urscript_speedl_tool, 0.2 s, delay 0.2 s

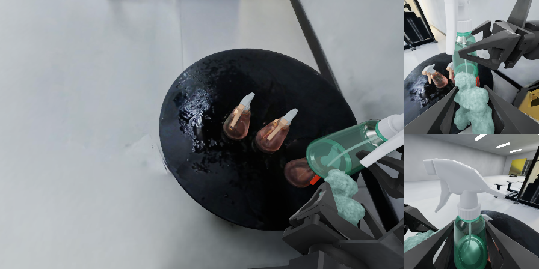R 244 236 100, -85 6 52, 52 0 85, 52. L 205 276 24, 54 38 75, 81 0 -58, 49. Camera 573, 2 91 41, 100 -3 0

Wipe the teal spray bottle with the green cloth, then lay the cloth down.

speedl(in_tool([0.000, -0.003, 0.001, 0.00, 0.00, 0.00]), a=5) # right
rq_move(168) # right
speedl(in_tool([-0.121, -0.086, 0.022, -0.08, -0.09, 0.04]), a=5) # left
rq_move(205) # left
